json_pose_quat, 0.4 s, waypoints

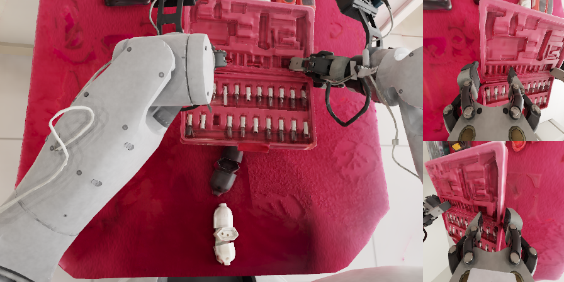R 454 -83 102, 45 40 -80, 5 -91 -42, 46. L 462 103 100, 50 -27 -82, -2 -96 29, 58. Camera 154 192 707, 25 -17 -95, -2 -99 17
{"right": {"position": [0.454, -0.083, 0.102], "rotation": [0.216, -0.948, 0.025, -0.233], "gripper": 0.046}, "left": {"position": [0.462, 0.103, 0.100], "rotation": [0.147, 0.954, 0.029, 0.258], "gripper": 0.058}}

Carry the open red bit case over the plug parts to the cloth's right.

{"right": {"position": [0.449, -0.135, 0.105], "rotation": [0.228, -0.947, 0.010, -0.227], "gripper": 0.044}, "left": {"position": [0.453, 0.028, 0.103], "rotation": [0.159, 0.954, 0.027, 0.254], "gripper": 0.055}}
